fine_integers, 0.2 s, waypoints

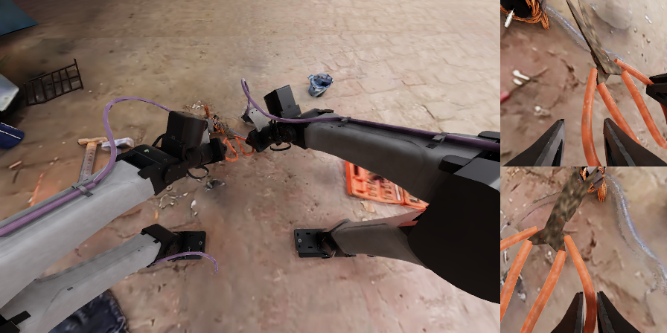R 333 -4 121, 29 59 -76, 68 -68 -27, 10. L 293 97 135, 56 -31 -77, 1 -93 38, 30. Camera 57 -2 560, 37 -1 -93, -2 -100 0
33328,-438,12078,-24126,-8638,-6861,1001,29306,9701,13504,26520,1765,8042,3007

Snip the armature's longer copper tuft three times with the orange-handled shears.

33401,-398,12201,-24169,-8623,-6856,0,30225,9401,12908,26435,1533,8027,0
